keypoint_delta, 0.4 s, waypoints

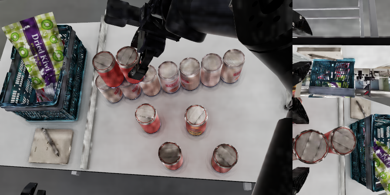R -147 652 388, -53 85 3, 7 0 100, 86. L -494 833 53, 7 31 95, 3 -95 30, 54. Camera 866, -15 91 38, 99 16 0

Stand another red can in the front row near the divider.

R488521503499500505500500496 L500500500500496501500505498
